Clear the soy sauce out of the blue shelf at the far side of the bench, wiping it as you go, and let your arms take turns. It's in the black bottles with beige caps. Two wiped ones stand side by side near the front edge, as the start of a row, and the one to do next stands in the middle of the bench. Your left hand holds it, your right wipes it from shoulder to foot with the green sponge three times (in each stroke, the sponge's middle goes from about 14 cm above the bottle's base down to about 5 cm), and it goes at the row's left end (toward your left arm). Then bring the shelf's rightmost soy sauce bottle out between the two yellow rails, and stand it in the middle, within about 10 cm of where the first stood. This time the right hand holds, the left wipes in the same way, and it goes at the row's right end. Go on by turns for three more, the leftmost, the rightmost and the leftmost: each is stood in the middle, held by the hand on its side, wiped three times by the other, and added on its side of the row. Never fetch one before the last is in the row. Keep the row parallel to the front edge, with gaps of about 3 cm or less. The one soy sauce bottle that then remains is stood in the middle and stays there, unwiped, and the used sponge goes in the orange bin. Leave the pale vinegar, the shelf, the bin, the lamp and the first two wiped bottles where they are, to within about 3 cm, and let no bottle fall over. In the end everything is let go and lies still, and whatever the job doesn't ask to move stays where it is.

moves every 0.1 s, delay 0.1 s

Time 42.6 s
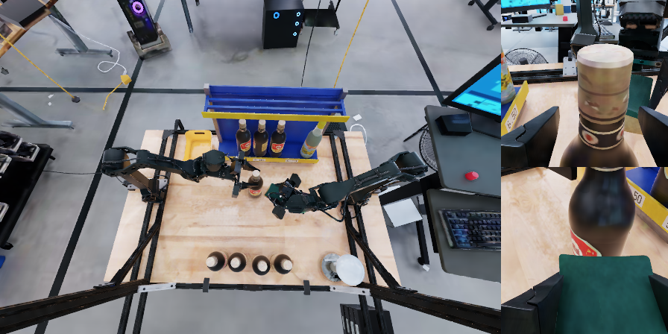C566 R524696307430558542550498587051 L513682317597520487487499401054

R488500510 L500500501500500500460
R484499514 L500500500500500500460
R484499514 L500500499500500500473
R488499509 L500502499500500500473
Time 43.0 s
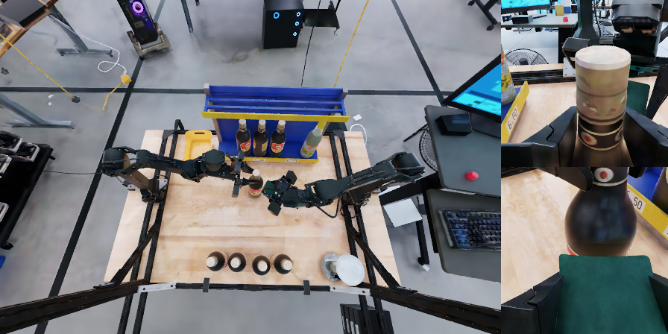C566 R520696311430558542550498587051 L513682317597520487487499401028

R492499506 L500504500500500500473
R496500503 L500504500
R498499502 L500503500
R498499501 L500503499
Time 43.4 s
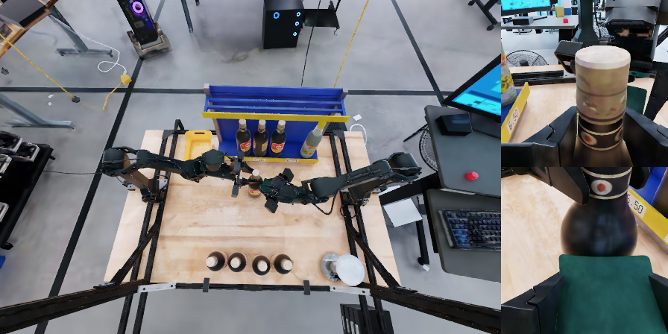C566 R518696313430558541550498587051 L513682318597519487487500401028

R498499501 L500503499
R498499501 L500503499
R499499501 L501503499
R499499501 L500503499
L500503500
R498499501 L501502499
R499507501 L501502499
R499515501 L500503499
R499532501 L500503500
R498544502 L501504499
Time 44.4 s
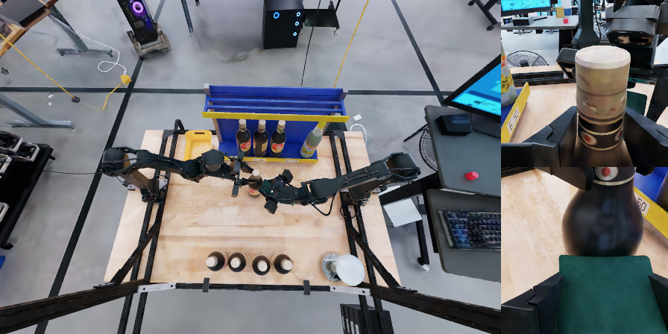C566 R517700313429558541549498587051 L513682318597519488487500401028

R498550503 L501502499
R498548503 L500502499
R499537503 L500503499
R500526503 L500503499
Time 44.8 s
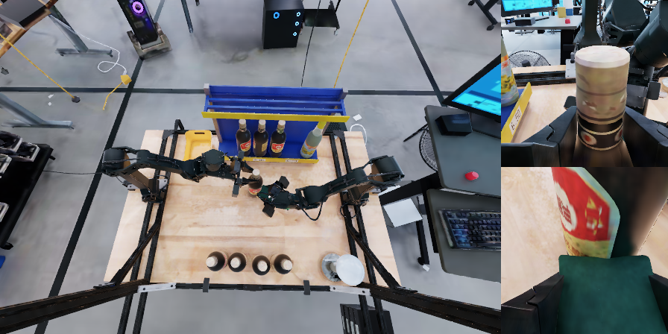C566 R517718313430558541549498587051 L513682318598519488488500401028

R507505498 L500503499
R514489493 L500503499
R513464493 L500503499
R507447496 L500503499
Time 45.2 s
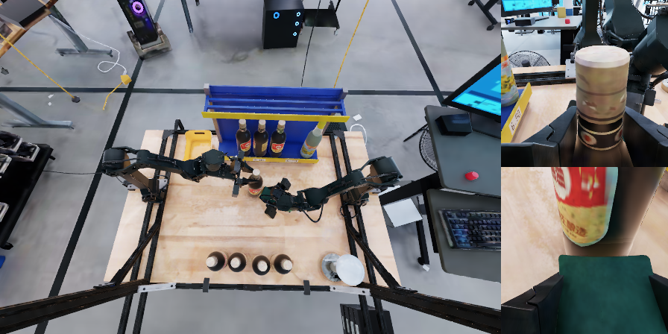C566 R519721312430558542550498587051 L513682318598519488488500401028

R499438501 L500503499
R495437504 L500503499
R492464506 L500503499
R490491506 L500503499
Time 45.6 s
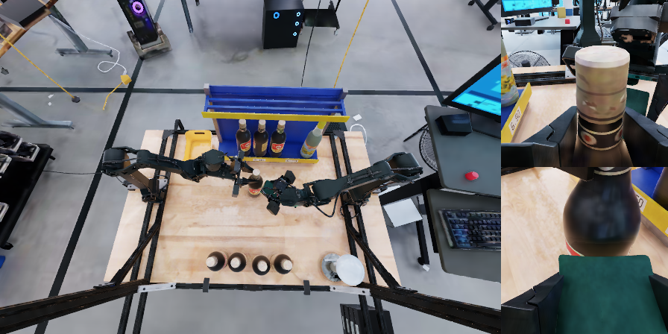C566 R519696312430558542550498587051 L513682318598519488488500401028

R493511505 L500503499
R497516502 L500503499
R498532502 L500503499
R498544503 L500503499
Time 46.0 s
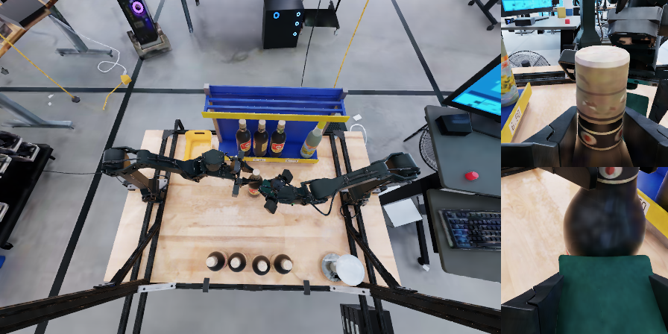C566 R517700313430558541550498587051 L513682318598519488488500401028

R498549503 L500503498
R498548503 L500503498
R499537502 L500503498
R499526501 L500504498
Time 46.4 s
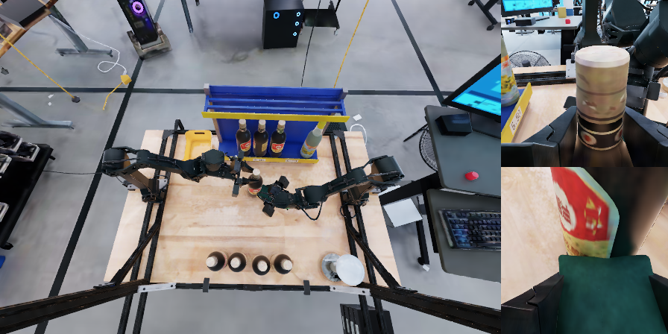C566 R517718313430558541549498587051 L513682318598519489488500401028

R507504497 L500503499
R515488493 L500503499
R513464494 L500503498
R508447497 L500503498
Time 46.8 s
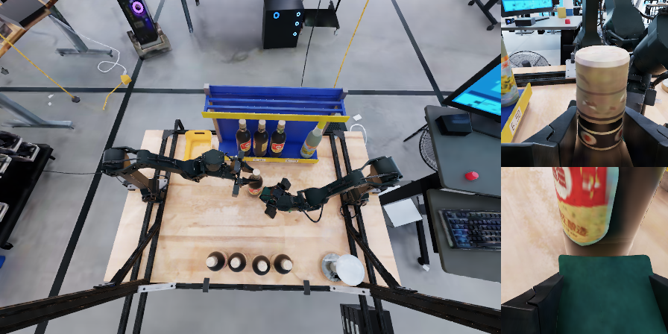C566 R519720312430558542550498587051 L513682318598519489488500401028

R499437501 L500503499
R495437503 L500503499
R491465506 L500503499
R490491507 L500504499
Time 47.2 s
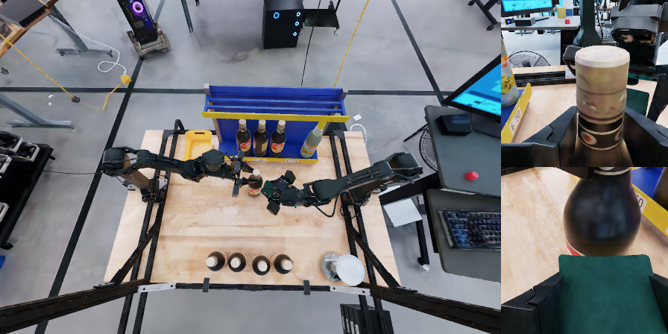C566 R519696312430558542550498587051 L513682318598519488488500401028

R493512505 L500503499
R496517503 L500502499
R498532501 L500502499
R498543503 L500502498
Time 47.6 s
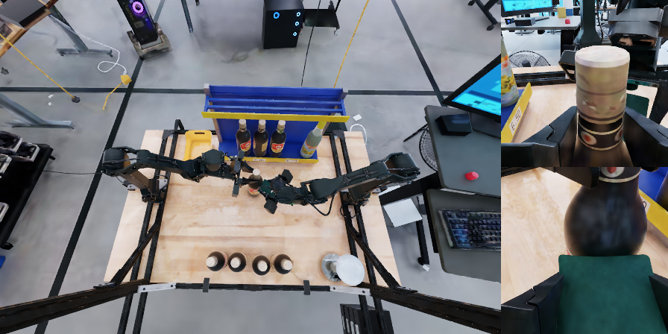C566 R517700313430558541549498587051 L513682318598519488488500401028

R498549503 L500503498
R498548503 L500503498
R499537503 L500502498
R499525502 L500502499
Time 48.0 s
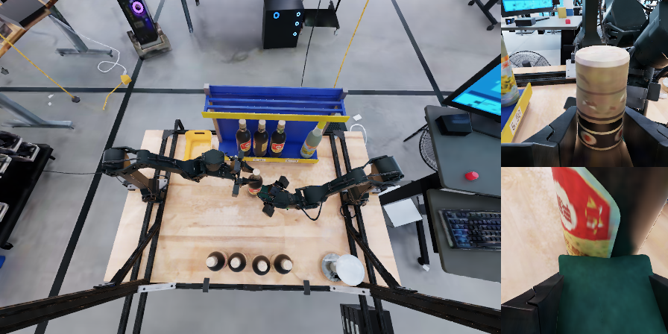C566 R516719313430558541549498587051 L513682318598519489488500401028

R499512502 L500503499
R500504502 L500503499
L500502499
L500502499
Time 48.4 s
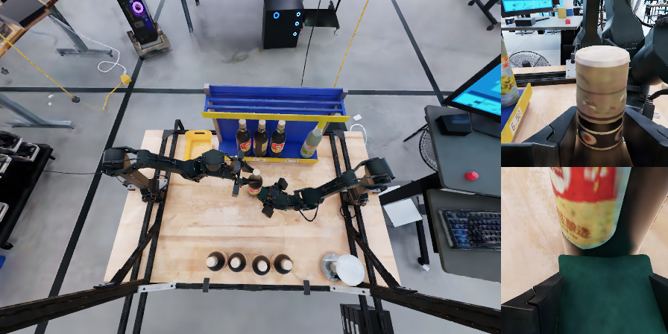C566 R516723313430558541550498587051 L513682318598519489488500401028

L500503499
L500503499
L500503499
L500503499
R508499494 L496491494
R516498487500499500490 L492479490
R507499477500493500490 L484473479500504500490
R494500469500488500490 L478468472500505498490
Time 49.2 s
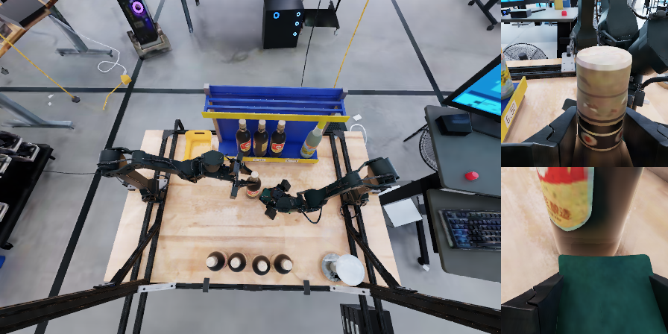C566 R520723310429558541549498587051 L510681315596524487487499401028

R483500464500484500490 L469474461500508497490
R478501462500482500490 L463485454500511497490
R476501462500481500490 L460491451499512497490
R476502461500481500490 L460491451499512497490
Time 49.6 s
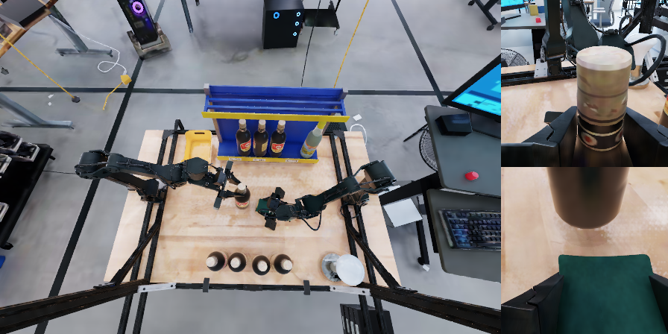C566 R514723298423558527531498595051 L500674301595523477477499403028

R478504465500483500490 L460490451499511497490
R480507468500485501490 L461492451500511497490
R488512480500490500490 L461493452499512497490
R495515491500495500490 L460493451499512497490
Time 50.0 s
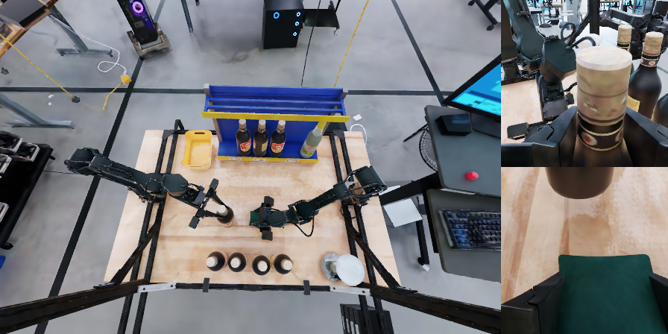C566 R505726284419558506506498600051 L481673279589521460459500409028

R499510498 L460494451499512497490
R499503499 L460496451499512497490
L461496454498511497490
L461496453498511498490
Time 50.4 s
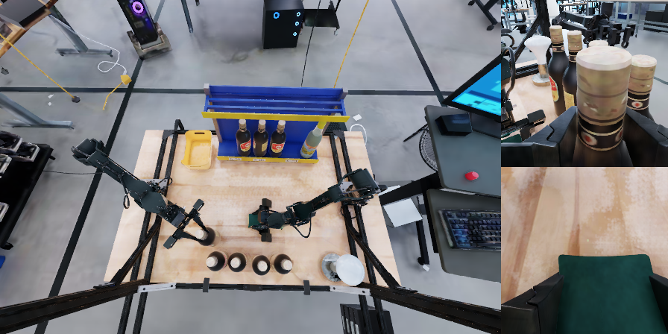C566 R504729282419558504504498600051 L464674259581520444443501418028

L469498460498509498490
L477500465498507498490
L492506476498504498490
L502510483498501498490
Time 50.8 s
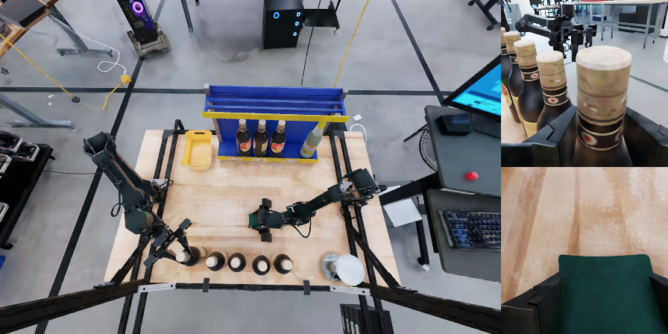C566 R504729282419558504504498600051 L452676243574519435434502425028

L506513492498500499490
L503513496499500500490
L502512499
L501512500500500500490
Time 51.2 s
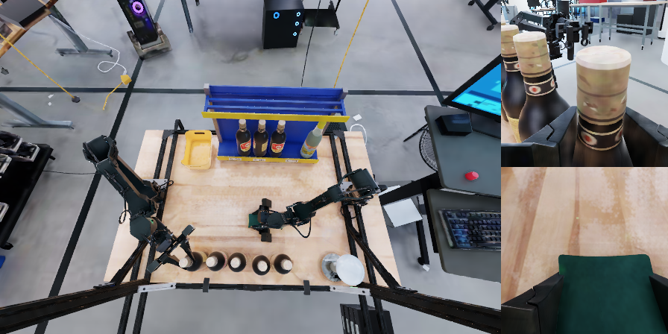C566 R504729282419558504504498600051 L454681240574517435433502425028

L500509500
L499506500
L499505500
L499505501
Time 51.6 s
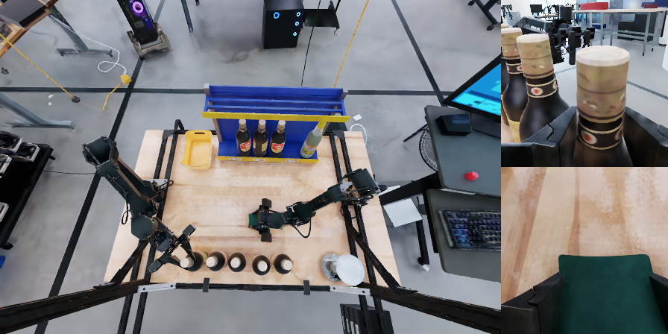C566 R504729282419558504504498600051 L454681240575514435434501425028

L499506500
L499506500
L499505500
L499506500
R501499500500500500518 L498501501501500501540
R501498500500500500518 L497498502501500501540
R508486500500501500515 L488497510501500501540
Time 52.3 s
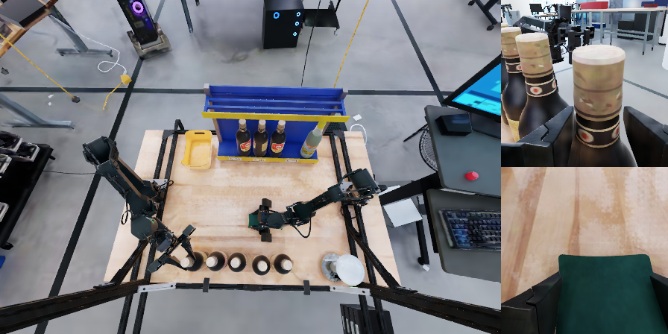C566 R504729282419558504504498600059 L454682240574516435434502425043

R514474501 L479496518500500500527
R521459514500508505500 L475499527500499501512
R525452527500515508500 L475501532501498501505
R526448540502523511500 L497505534503494503500
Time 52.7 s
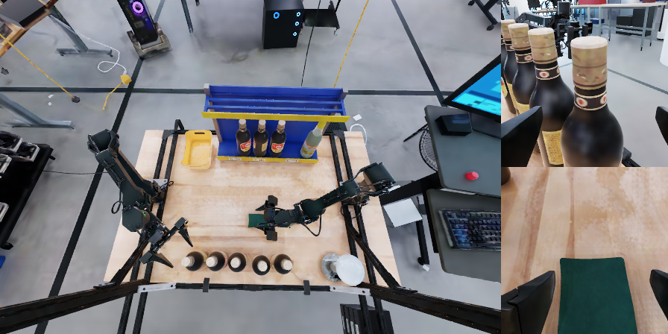C566 R510717286417555510510498599067 L445681248574517435434502425079

R526448547503527513500 L518510534504490505500
R526449552505528514500 L540513535505486508500
R526450553506528513500 L550515535505485509500
R526453556508529512500 L555519534505484510500
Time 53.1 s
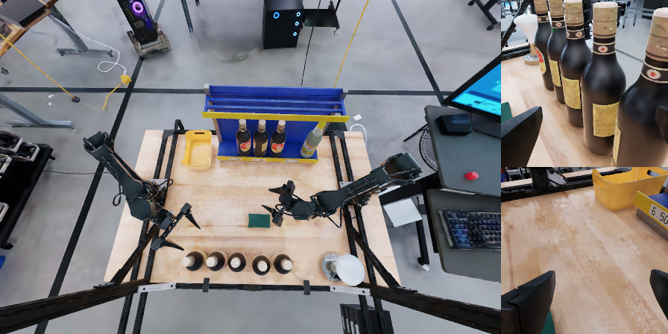C566 R521697304418539542545498589067 L455686262581528449446501416080

R526456558509530512500 L555522531505484510500
R525460561510529511500 L556526528504483510500
R525462562510529511500 L555529525504483511500
R522470556510526508500 L554534521504484511500
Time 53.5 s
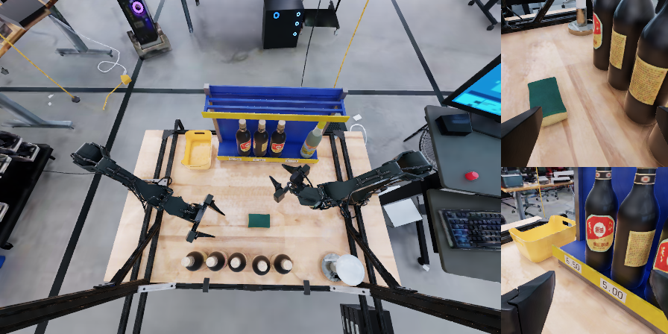C566 R531680328438519576577498563067 L477696274585543470466501406080

R519475549510523506500 L554536518502483511500
R513484535507515504500 L547534514501485510500
R509489525505511502500 L542529512501487508500
R504495512502505502500 L530521509501491506500
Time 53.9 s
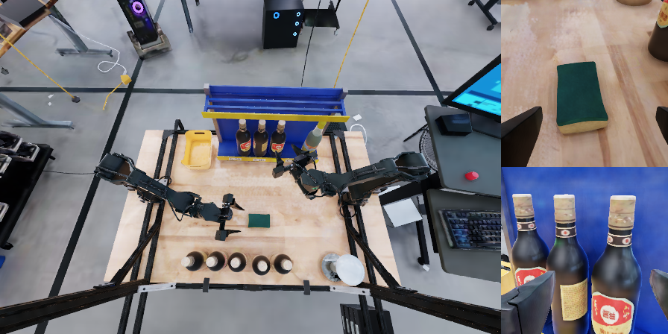C566 R537671344460505591591498540067 L496709280582555489486501401080

R501498504 L521515507500493504500
L510507503500497502500
L504502501
hold
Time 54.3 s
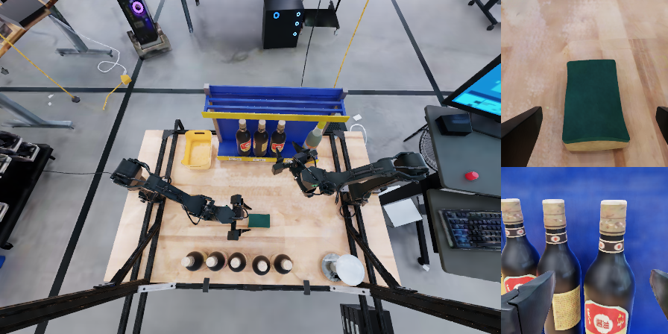C566 R538670347464504593593499536067 L504716283579561497495501400080

hold
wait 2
R499498511500506500489 L511506501
R498498522500510499489 L521514501
R498497531500513500493 L527518502500499500500
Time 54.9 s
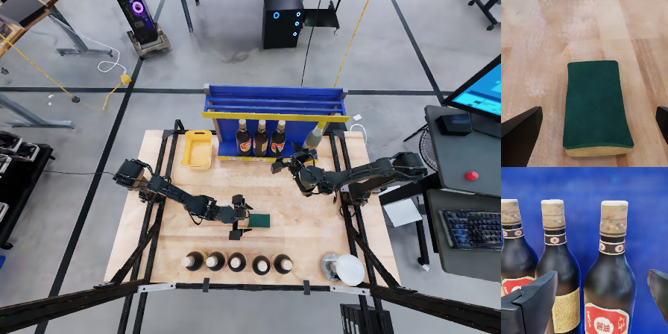C566 R537670350467504594594498533061 L507718283579561497495501400080

R497498533500513500500 L528519501
R496499532500509500500 L526518501
R495499531500506500500 L523516500
R496499525 L518514500
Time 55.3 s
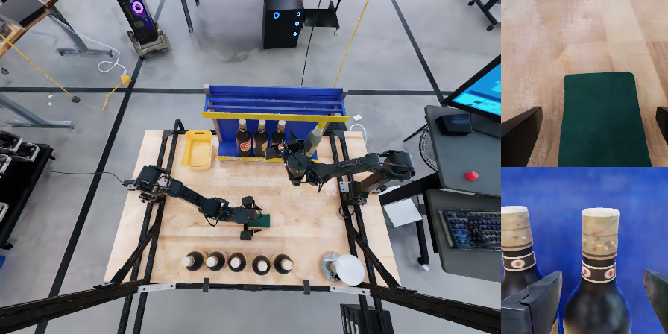C566 R536669363482504598598498518057 L518726283579561498496501400080

R497499518 L516511500
R498500508 L509506500
R499500503 L503501500
hold
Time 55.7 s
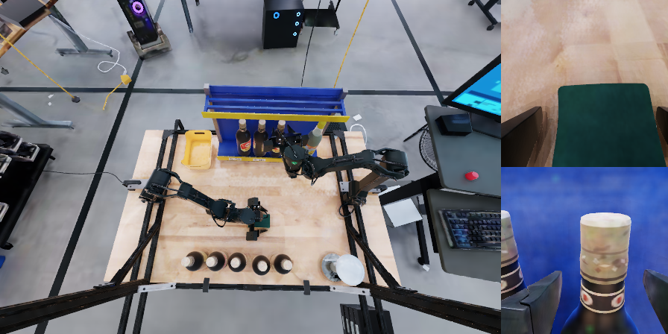C566 R535669369483504599599498517057 L523730283579562497496501400080

hold
hold
R501499500500500500460 L500500500500499499460
R503500501500500500460 L500500500500499500460
R502500500500500500460 L500499500500500500460
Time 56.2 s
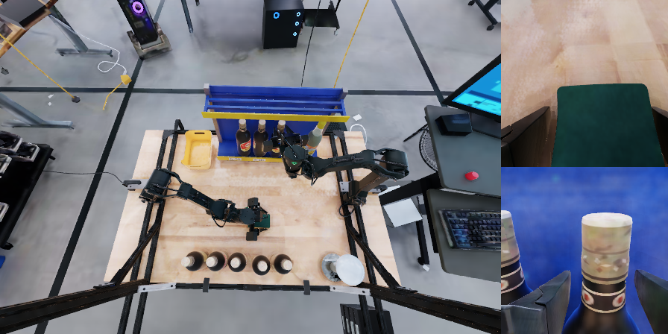C566 R535669369483504599599498517037 L523729283579561497496501400059

R501501500500500500472 L500500500500500500460
R500488500500500500472 L494487503500499500460
R501476500500501500472 L488473504500498500460
R500468497500500501490 L475468517500491500490
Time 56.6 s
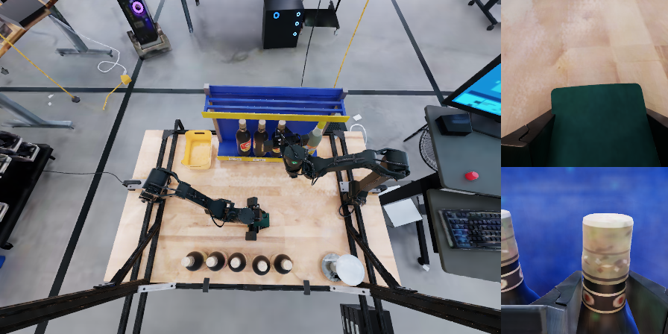C566 R535668369483505598598496517028 L521726283579561498496502400051

R500465494501498502490 L464470529500484500490
R497475479501493502490 L463467536500480500490
R496486466500489502490 L467462538500479500490
R493494452500485502490 L478459537500480500490
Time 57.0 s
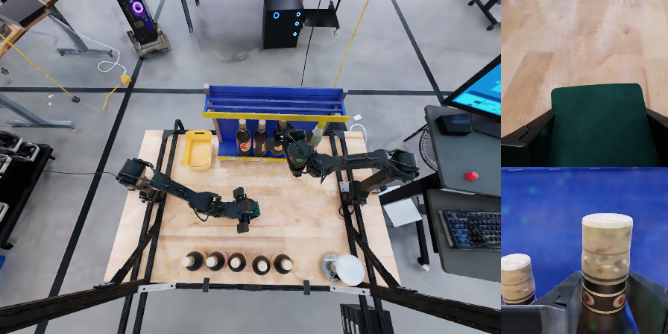C566 R535659366480504598598496520028 L510714293578561512514502401051

R493497446500482501490 L487459535500481500490
R487504444500478501490 L496467526500486499490
R483510445500476502490 L499476518500490500490
R478518446501473502490 L500489508499495500490
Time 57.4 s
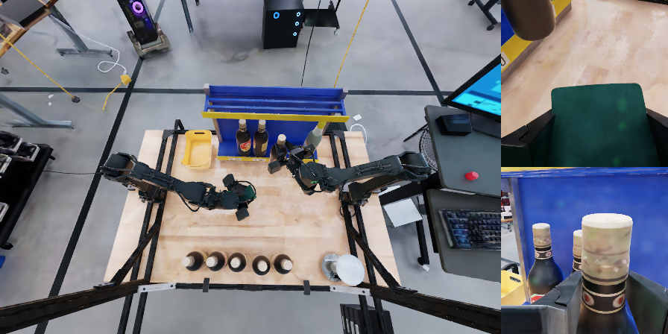C566 R531659345457505590590496544028 L505698307573560532539503408051

R476521448501471503490 L500496503
R478522456500474502490
R480522460500478502490
R488523475500486502490
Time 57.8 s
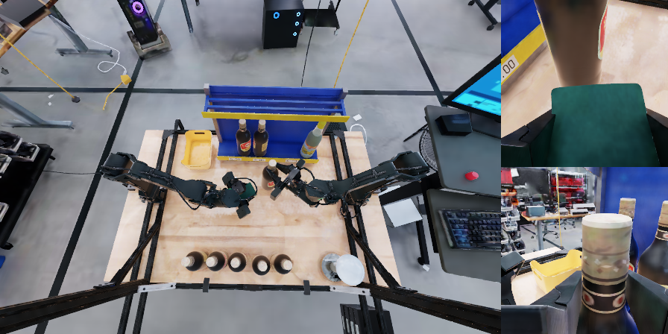C566 R521671322424504564564496576028 L505696309572560535542502409051

R494523487499493502490
R498519496
R499518499
R499514500499500501490
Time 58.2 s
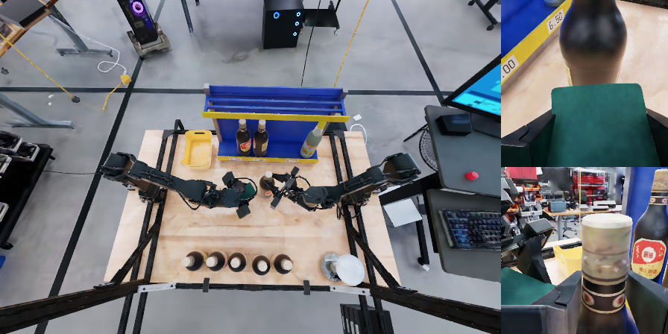C566 R519681318418504557557496582028 L505696309572560535542502409051

R499512500
R500509499
R501507499
R500505499
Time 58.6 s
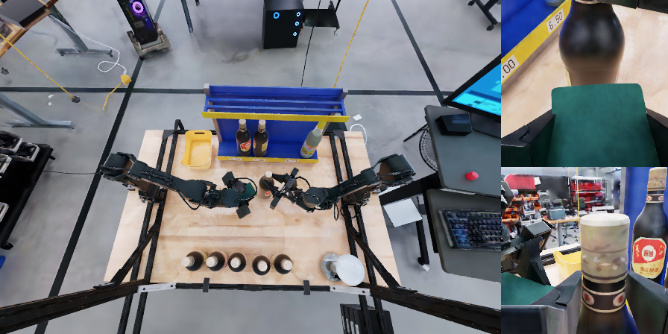C566 R519682318419501558558501581028 L505696309572560535542502409051

R500506499
R501506499
R501505499
R500506499
R500506499
R500500499500495497527
R500495499499490496527
R499497499499489496523
R499497499499490499505
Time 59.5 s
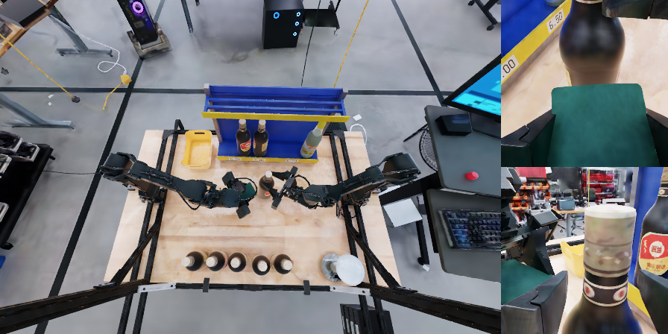C566 R518682318414506551551497586051 L505696309572560535542502409051

R499500499499481497500
R499500498498471495500
R499501498498469494500
R499501497499471495500
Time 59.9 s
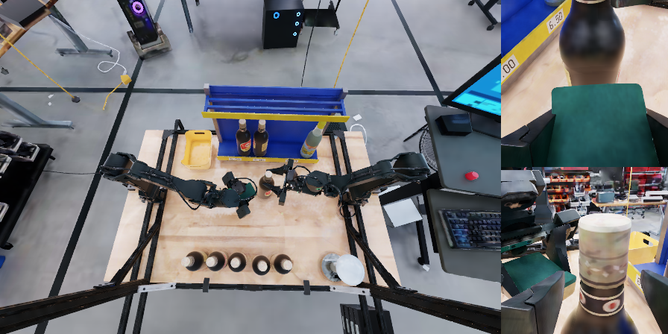C566 R518682318405510529529499596053 L505696309572560535542502409051

R499499498500479497500
R500499498500485498500
R500499499500493499500
hold
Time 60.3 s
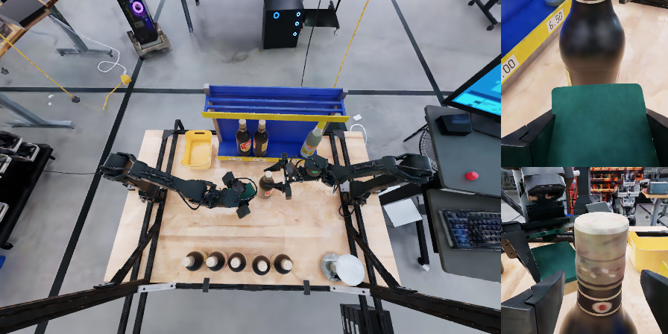C566 R518682317401516497497500600053 L505696309572560535542502409051

hold
hold
hold
R500500500500500500460 L507499504
R500500499500500500460 L514501509
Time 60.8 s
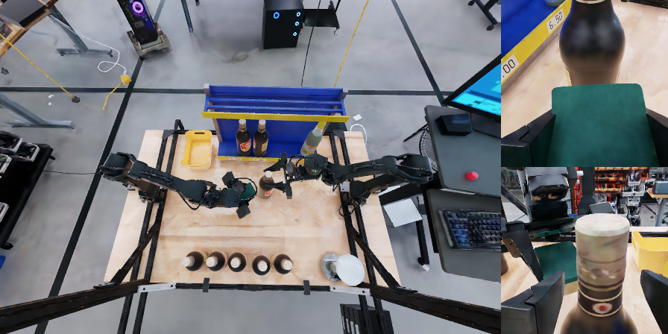C566 R518682317401516496495500600053 L505696309572560535542502409051

R500500499500500500460 L518500511
R500500500500500500472 L518500511
R500502500500500500472 L513500508
R500504500500500500473 L509500506
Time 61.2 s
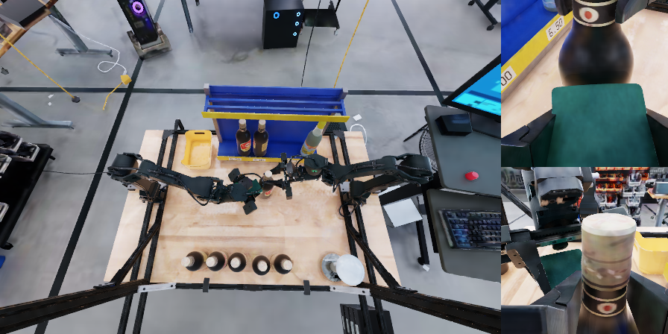C566 R517682316401516495495499600028 L512696313571561535543502410051

R500503500 L505500502
R500502501 L502499501
hold
R500502500
